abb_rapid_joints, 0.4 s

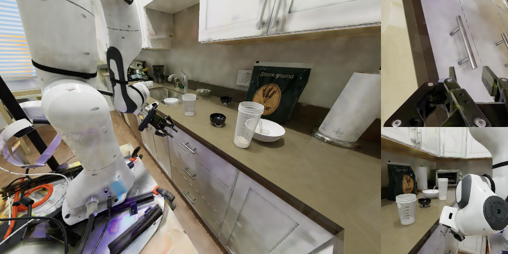R joints 6 13 37 -156 -81 118 59, 339 99 461, 50 -62 -60, -62 23 -75, 40. Camera 35 -418 855, 55 66 -51, 77 -64 0
MoveAbsJ [5.9,13.4,37.1,-156.3,-81.0,117.6,58.7], vmax, fine, tool0;
g_MoveTo 40.4;

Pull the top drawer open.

MoveAbsJ [8.8,23.9,31.9,-156.9,-94.6,108.3,66.8], vmax, fine, tool0;
